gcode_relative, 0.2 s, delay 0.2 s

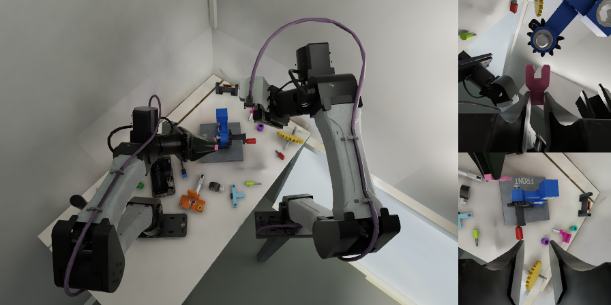R 212 -94 273, 30 71 -63, 93 -8 35, 29. L 182 26 170, 33 -85 -42, 63 -13 77, 15. Camera -192 -8 837, 47 -2 -88, -2 -100 1

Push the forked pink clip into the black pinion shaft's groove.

T1 G91 G1 X0.0 Y0.0 Z0.0 A0.0 B0.0 C0.0 S30.2
T2 G91 G1 X3.0 Y-0.3 Z-2.6 A-1.0 B0.8 C0.4 S0.0
